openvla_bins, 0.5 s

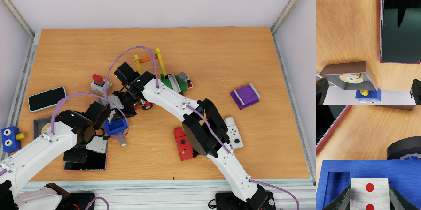R -175 42 862, -66 56 50, -42 -83 36, 36. L -285 133 794, -41 27 87, -9 94 -33, 92. Camera 863, 1 -40 -92

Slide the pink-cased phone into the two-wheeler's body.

128 128 128 128 128 128 68 161 149 135 120 129 123 254
